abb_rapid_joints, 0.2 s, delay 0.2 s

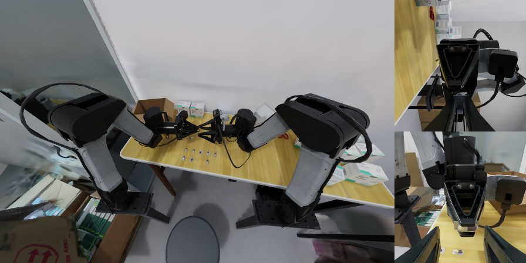R joints 29 110 37 70 -62 0, 272 10 147, -2 100 -2, 100 2 -2, 48. L joints -22 107 34 72 69 -90, 279 33 149, 0 -100 -1, 2 -1 100, 11. Camera -83 -11 553, 65 7 -76, 7 -100 -4
T_ROB_R: MoveAbsJ [28.9,109.6,37.2,70.4,-62.2,-0.3], vmax, fine, tool0;
T_ROB_R: g_MoveTo 48.1;
T_ROB_L: MoveAbsJ [-21.5,107.2,33.7,72.2,68.7,-89.9], vmax, fine, tool0;
T_ROB_L: g_MoveTo 10.8;

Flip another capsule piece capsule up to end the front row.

T_ROB_R: MoveAbsJ [30.1,109.7,38.6,69.7,-59.5,-0.3], vmax, fine, tool0;
T_ROB_R: g_MoveTo 48.4;
T_ROB_L: MoveAbsJ [-21.5,107.2,33.7,72.0,68.7,-89.9], vmax, fine, tool0;
T_ROB_L: g_MoveTo 3.9;
